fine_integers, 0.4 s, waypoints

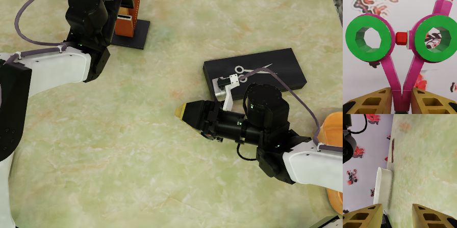R 274 -47 116, 36 89 -30, 14 -37 -92, 29. L 580 94 247, 97 -19 17, -19 -98 -1, 18. Camera 2 3 707, 42 -4 -91, -2 -100 4
27390,-4698,11595,-18955,1109,-4427,2885,58036,9367,24721,19228,-1899,22941,1811

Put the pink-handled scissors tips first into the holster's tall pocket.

27390,-4698,11595,-18952,1108,-4430,2964,57925,9755,23735,19323,-2012,22821,0
